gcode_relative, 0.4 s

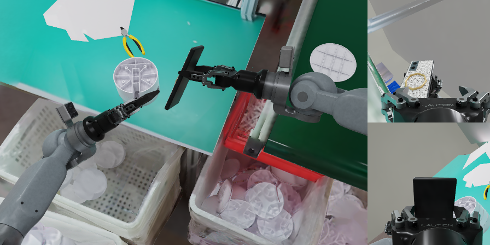R 574 -91 228, 54 83 -15, 58 -49 -65, 76. L 537 -2 212, 7 -89 45, -60 32 73, 100. Camera 109 27 865, 46 -11 -88, -23 -97 0

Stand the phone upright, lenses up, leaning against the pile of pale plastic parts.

T1 G91 G1 X5.5 Y19.9 Z-18.9 A-7.7 B-2.1 C-4.6 S54.6
T2 G91 G1 X-0.4 Y44.8 Z10.6 A0.1 B-0.1 C0.2 S100.7
